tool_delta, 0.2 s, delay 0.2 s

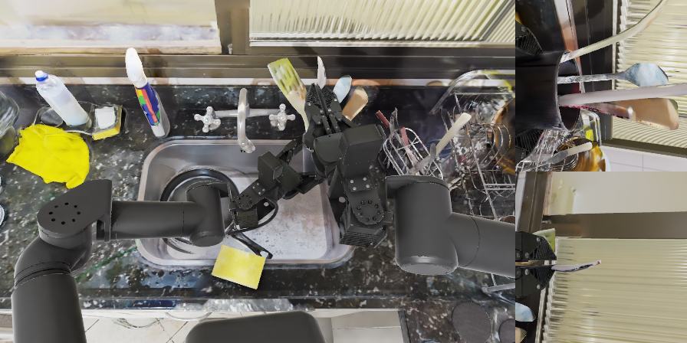R 116 464 384, -18 5 98, 98 -4 18, 6. L 166 679 395, 75 2 66, 66 -11 -74, 73. Camera 1015, 1 90 44, 100 -1 0

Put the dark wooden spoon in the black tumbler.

R442507497500498500494 L500500500500500500477
